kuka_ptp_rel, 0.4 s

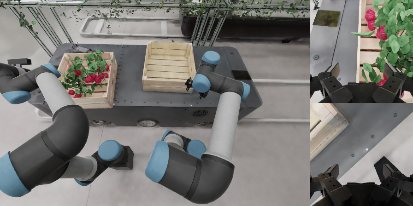R joints -205 -116 116 -89 -90 19, 331 -254 142, 0 1 -100, -69 -72 0, 85. L joints -137 -92 101 -124 -111 32, 378 666 208, 54 2 -84, 9 -99 4, 85. Camera -151 9 832, 51 -2 -86, 0 -100 2

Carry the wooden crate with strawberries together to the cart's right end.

L: PTP_REL {A1 0.07, A2 0.02, A3 -0.01, A4 0.09, A5 -0.23, A6 -0.30}
L: GRIP(84.6)
